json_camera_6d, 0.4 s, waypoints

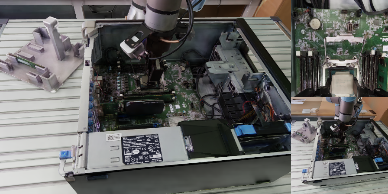R 12 -56 632, -13 68 72, 13 73 -67, 42. Camera 499, 7 -63 -78
{"arm": {"position": [0.012, -0.056, 0.632], "rotation": [0.983, -0.006, 0.184, 0.131, 0.729, -0.672], "gripper": 0.042}}

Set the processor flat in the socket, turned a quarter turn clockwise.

{"arm": {"position": [0.015, -0.059, 0.635], "rotation": [0.983, -0.006, 0.183, 0.130, 0.729, -0.672], "gripper": 0.032}}
